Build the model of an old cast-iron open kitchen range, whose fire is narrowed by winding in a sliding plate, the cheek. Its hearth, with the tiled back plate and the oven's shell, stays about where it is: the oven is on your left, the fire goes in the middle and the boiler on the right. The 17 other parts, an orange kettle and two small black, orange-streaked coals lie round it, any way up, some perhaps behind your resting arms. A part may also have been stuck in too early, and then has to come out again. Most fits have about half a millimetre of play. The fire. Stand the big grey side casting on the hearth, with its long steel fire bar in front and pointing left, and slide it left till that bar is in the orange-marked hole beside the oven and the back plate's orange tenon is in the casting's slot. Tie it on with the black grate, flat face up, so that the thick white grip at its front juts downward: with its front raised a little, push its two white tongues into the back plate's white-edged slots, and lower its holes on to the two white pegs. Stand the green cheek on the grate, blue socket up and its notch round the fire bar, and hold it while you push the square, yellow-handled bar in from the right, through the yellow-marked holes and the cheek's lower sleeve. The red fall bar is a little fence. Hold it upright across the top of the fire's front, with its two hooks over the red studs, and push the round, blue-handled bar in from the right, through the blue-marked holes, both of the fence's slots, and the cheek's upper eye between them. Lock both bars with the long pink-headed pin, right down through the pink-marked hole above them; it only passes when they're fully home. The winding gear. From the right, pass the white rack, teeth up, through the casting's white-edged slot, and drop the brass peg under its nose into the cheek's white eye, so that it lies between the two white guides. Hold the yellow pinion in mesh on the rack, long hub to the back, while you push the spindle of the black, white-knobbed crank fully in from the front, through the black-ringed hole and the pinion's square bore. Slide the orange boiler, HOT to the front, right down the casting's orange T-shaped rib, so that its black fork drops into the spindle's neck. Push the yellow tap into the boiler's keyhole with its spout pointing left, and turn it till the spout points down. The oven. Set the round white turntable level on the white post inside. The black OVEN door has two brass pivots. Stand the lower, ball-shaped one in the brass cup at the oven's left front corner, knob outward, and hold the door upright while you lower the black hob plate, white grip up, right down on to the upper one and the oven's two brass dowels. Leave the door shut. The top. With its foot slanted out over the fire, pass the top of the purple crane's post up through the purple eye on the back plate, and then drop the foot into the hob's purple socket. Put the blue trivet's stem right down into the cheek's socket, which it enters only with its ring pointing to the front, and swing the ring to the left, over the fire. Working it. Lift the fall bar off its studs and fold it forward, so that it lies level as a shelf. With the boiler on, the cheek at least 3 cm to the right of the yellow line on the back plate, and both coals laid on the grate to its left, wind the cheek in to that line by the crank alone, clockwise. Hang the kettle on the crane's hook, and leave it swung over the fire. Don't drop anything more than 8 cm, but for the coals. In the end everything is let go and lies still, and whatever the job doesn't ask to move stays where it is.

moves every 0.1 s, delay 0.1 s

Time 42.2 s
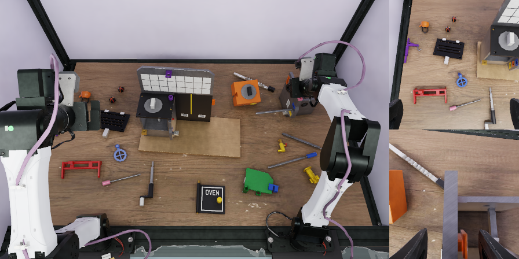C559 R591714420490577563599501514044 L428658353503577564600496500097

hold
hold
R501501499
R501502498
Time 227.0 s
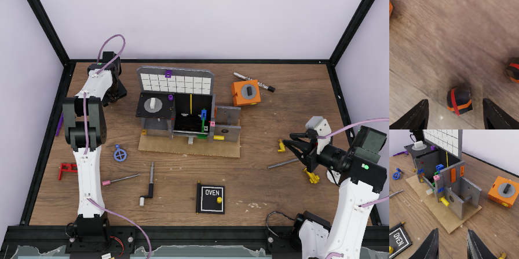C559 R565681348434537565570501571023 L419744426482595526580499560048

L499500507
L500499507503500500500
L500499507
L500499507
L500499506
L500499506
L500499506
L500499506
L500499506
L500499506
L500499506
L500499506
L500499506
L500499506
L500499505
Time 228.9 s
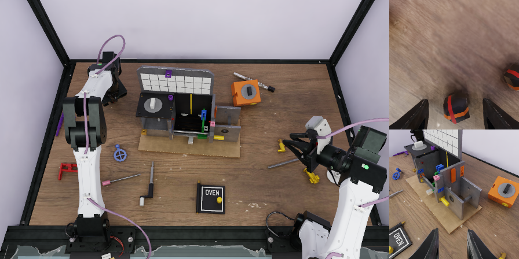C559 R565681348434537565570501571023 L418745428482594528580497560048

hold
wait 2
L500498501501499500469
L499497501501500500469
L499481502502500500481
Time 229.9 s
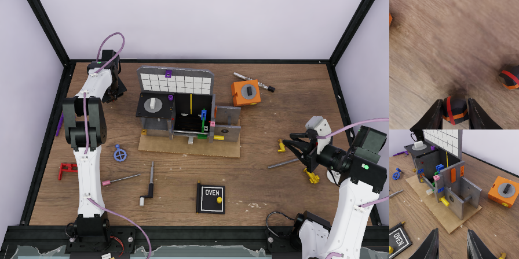C559 R565681348434537565570501571023 L418740429482594529580497560022

L507416452498499501500
L508425430496499501500
L507428425497499501500
L506430428
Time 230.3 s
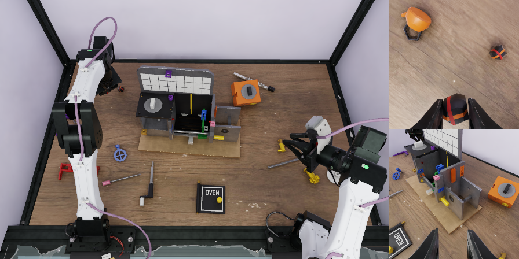C559 R565681348434537565570501571023 L419719418482594528580497560022

L506431431
L508434430
L510436428
L524449433503502504500
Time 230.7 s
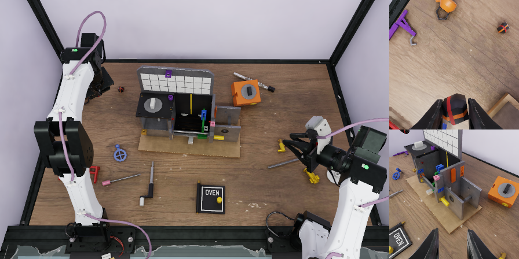C559 R565681348434537565570501571023 L419700401482594530580496560022

L536462440508505507500
L550485451513509509500
L555497467519510511500
L559505480526511511500
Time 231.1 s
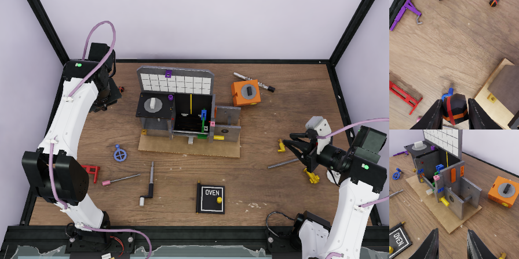C559 R565681348434537565570501571023 L432692382482591536586498550022

L563507489532511512500
L567504492536512511500
L570500494539511509500
L570497495540511508500
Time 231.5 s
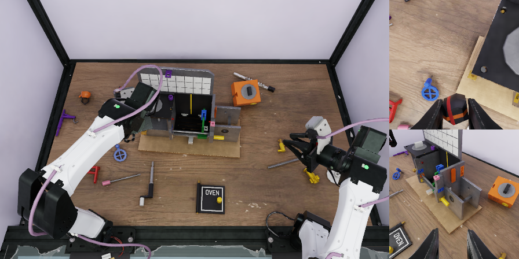C559 R565681348434537565570501571023 L455701372481580557596502529022

L571497495540511508500
L567495494539510507500
L565495494538509506500
L557496494534507504500
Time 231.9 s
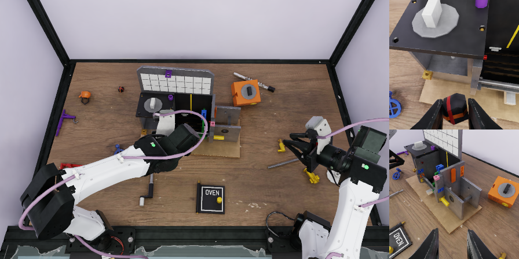C559 R565681348434537565570501571023 L479707367489558581599507508022

L551494493532507504500
L533493515525503501500
L518494534519501499500
L507491553514498496500
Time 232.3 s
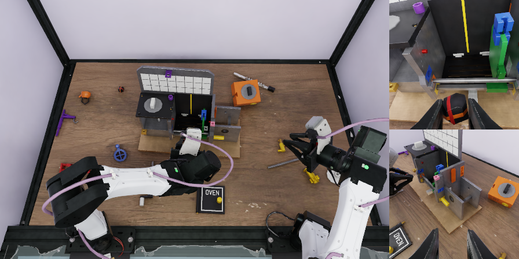C559 R565681348434537565570501571023 L495713365497538592599513498022

L502488562511497494500
L505489552508500494500
L511488541506503494500
L514484529506504494500
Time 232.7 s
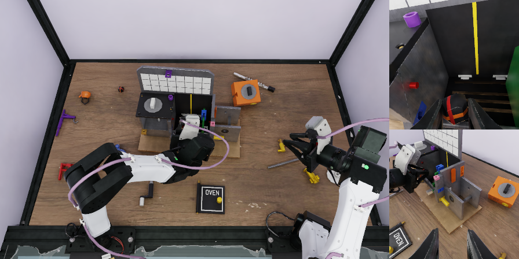C559 R565681348434537565570501571023 L492716382492533594599514503022

L512485524505503495500
L509486519505502495500
L507488516504501496500
L505491510503501497500
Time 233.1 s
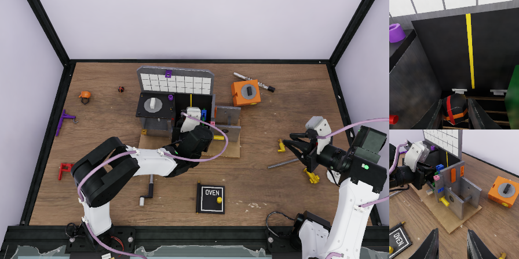C559 R565681348434537565570501571023 L494716388495531595599512501022

L504493506503501498500
L503492504503501497500
L503491504503500497500
L502492503502500497500
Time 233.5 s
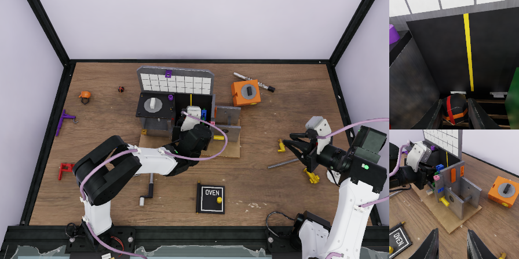C559 R565681348434537565570501571023 L494717389496531595599512500022

L502492502502500498500
L502492502
L501492502
L501492502502500498500
L501492502502500498500
L501492502502499498500
L501492502502499498500
L501492502502499498500
L501492502502499498500
L501492502502499498500
L501492502502499497500
L501492502502499498500
L501492502502499498500
L501492502502499498500
L501492502502499498500
L501492502502499498500
L501492502502499498500
L501493502
L500495501
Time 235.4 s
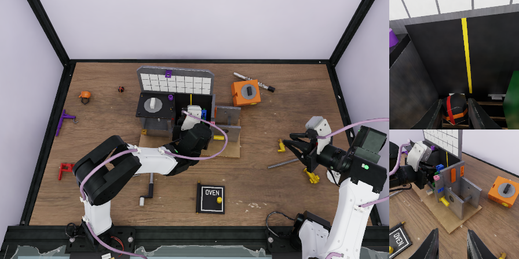C559 R565681348434537565570501571023 L495716390497531595599511500022

L499496501
L499497500
L499497500
L498498500
L498500499
L498500499501500499514
L498500499500500500509
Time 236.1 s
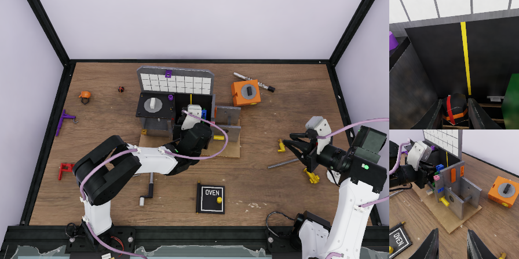C559 R565681348434537565570501571023 L495716390497530595599511500023

L497501499500500500505
L497502499
L497502499
L497502499
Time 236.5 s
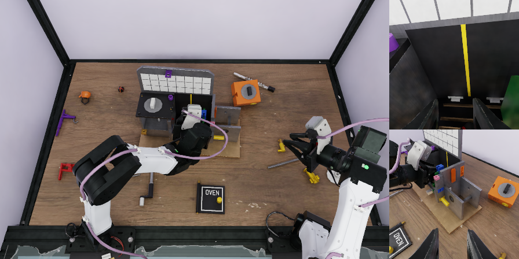C559 R565681348434537565570501571023 L495715390497530595599510500030

L497502498
L495507490498499502500
L492512481497498504500
L494503461498498504500
L495493443498499503500
L499479430500500500500
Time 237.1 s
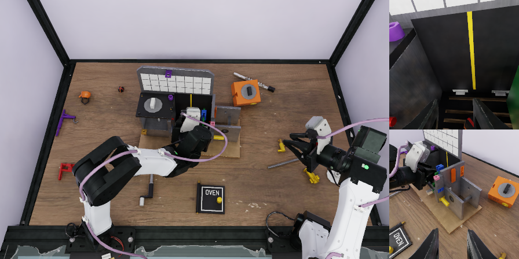C559 R565681348434537565570501571023 L494717386495531595599513501030

L497472428
L471480455495496500500
L448490480488494503500
L428491504483494503518
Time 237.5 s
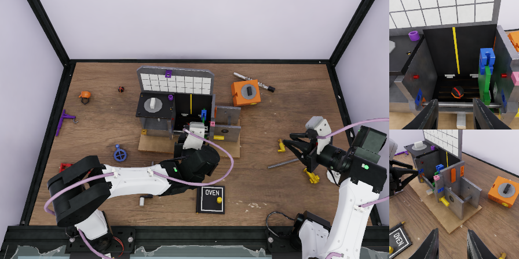C559 R565681348434537565570501571023 L496705368501530596600507497030

L422490515479497502518
L424494515476501502512
L430498512474506503500
L437498510473509503500
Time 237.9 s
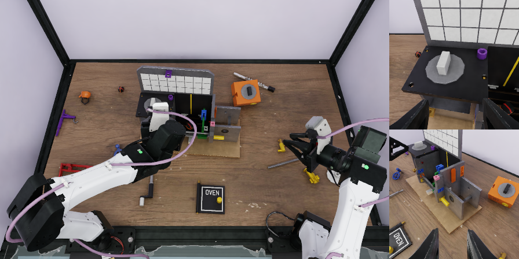C559 R565681348434537565570501571023 L470696376491541591600502509048

L442496509473511501500
L445496508473512499500
L448497508473513498500
L452506514474513496500
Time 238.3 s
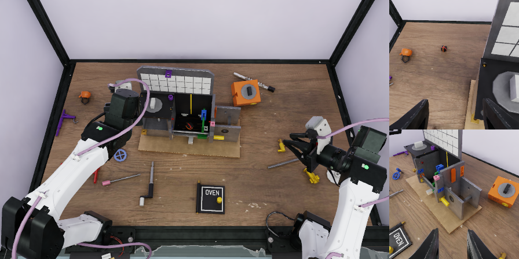C559 R565681348434537565570501571023 L445689383490558581599502511048

L456516522474514495500
L472537535478514495500
L486548545484513495500
L502557550491512496500
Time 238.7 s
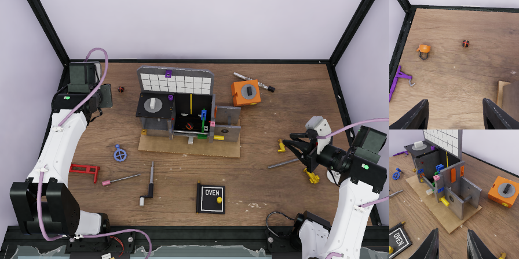C559 R565681348434537565570501571023 L425691394492573568599501510048

L509557555496510497500
L508550560502507497500
L506546565505505498500
L505545566506504498500
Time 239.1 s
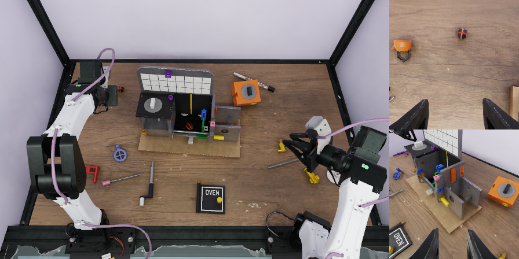C559 R565681348434537565570501571023 L425713409498581559600500504048

L504546566506504498500
L505541556506503498500
L505535547506503498500
L506523535505503498500
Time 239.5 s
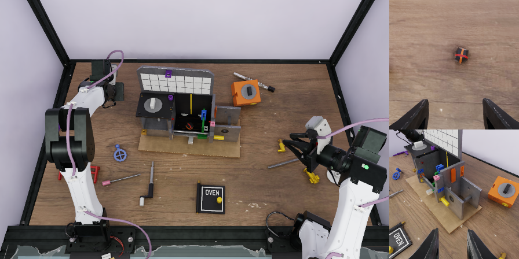C559 R565681348434537565570501571023 L425730426499580560600500503048

L506515529505503498500
L507504522505503498500
L507499515504504498500
L507498509502504498500
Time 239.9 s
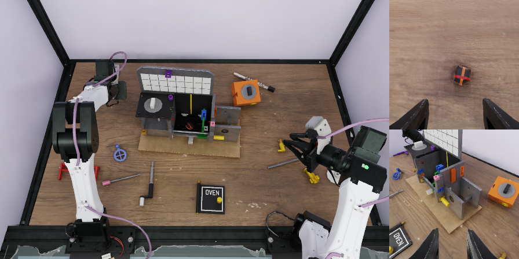C559 R565681348434537565570501571023 L425736433499578563600500503048

L507498506502504498500
L507501504501503498500
L507504502500503498500
L507504501500503498500
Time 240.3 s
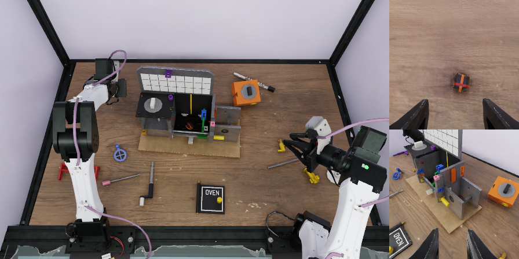C559 R565681348434537565570501571023 L425734435499577564600499502048

L507504501500503498500
L507504501500503498500
L507504501499503498500
L507505501499503498500
L506505501499503499500
L505504501
L505503501
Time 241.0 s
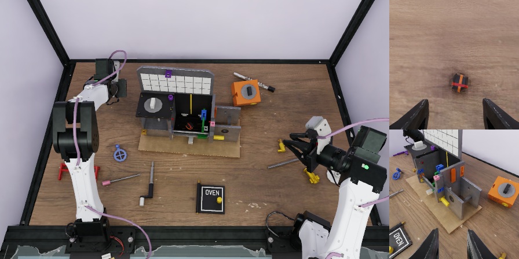C559 R565681348434537565570501571023 L425735435500577564600499502048

L505503501
L505503501
L505503501
L504502501
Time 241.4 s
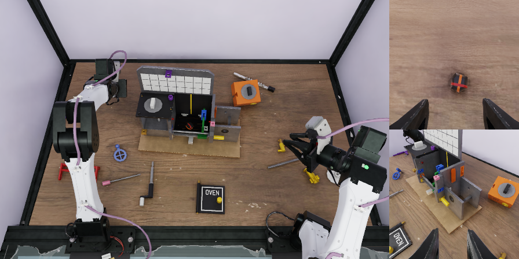C559 R565681348434537565570501571023 L425735435500577564600499501048

L504501501
L503501500
L503501500
L503502500
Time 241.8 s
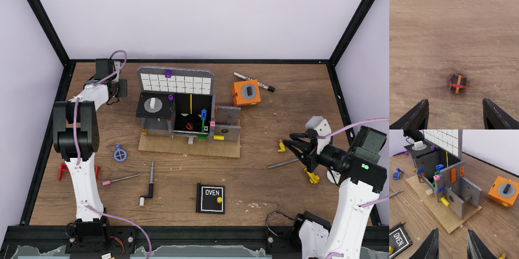C559 R565681348434537565570501571023 L426735435501577564600499500048

L502502500
L502501500
L502501500
L502501500
L502501499
L502505502
L502509505
L502515509500502499500
L502517510
L501515511
L502509509
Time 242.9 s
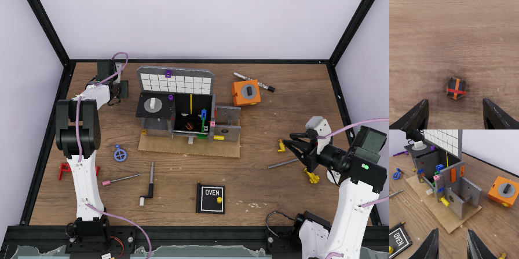C559 R565681348434537565570501571023 L426740437502578563600498499048

L501504510
L501502509
L501503509
L501504508
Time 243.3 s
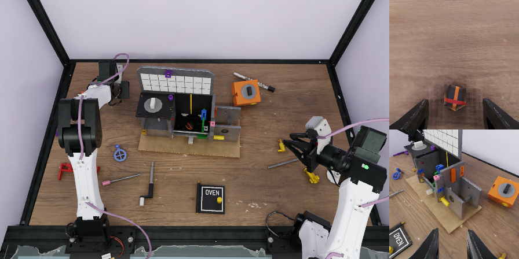C559 R565681348434537565570501571023 L426742439502577563600498499048

L501506507
L501505507
L501503505
L501501504
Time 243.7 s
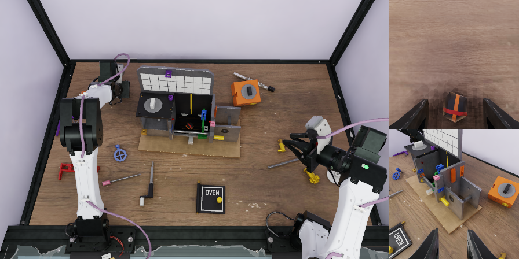C559 R565681348434537565570501571023 L426744441503577563600498499048

L501499503
L501499503
L501499502
hold
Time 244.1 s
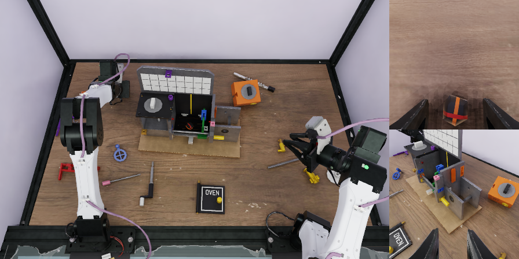C559 R565681348434537565570501571023 L426744442503577564600498499048

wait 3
L501499501501501500469
L500497502501501500469
L500488500500500500480
L499478498
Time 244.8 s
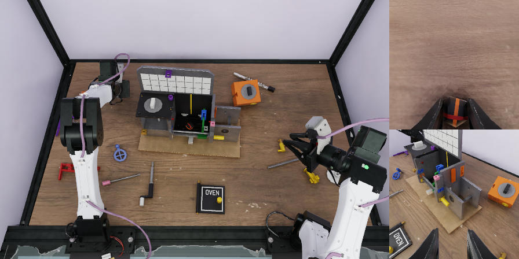C559 R565681348434537565570501571023 L427744442503577564600498498021

L499454496
L498433492
L499422475498500500507
L499417458497500500500
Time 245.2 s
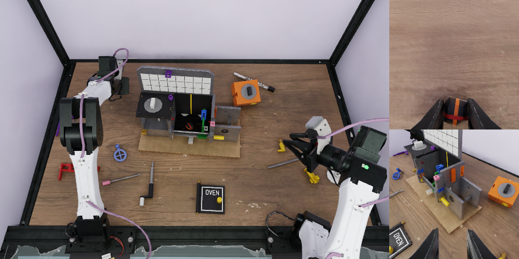C559 R565681348434537565570501571023 L427738442503578563600498498021

L500417445
L500427438496499500500
L500439434495499500500
L499445433494499500500
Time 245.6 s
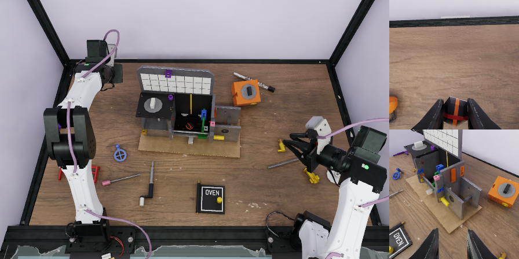C559 R565681348434537565570501571023 L427710432503575566600498498021

L500441434494499500500
L500434436496499500500
L500434434496499500500
L501431433497499501500
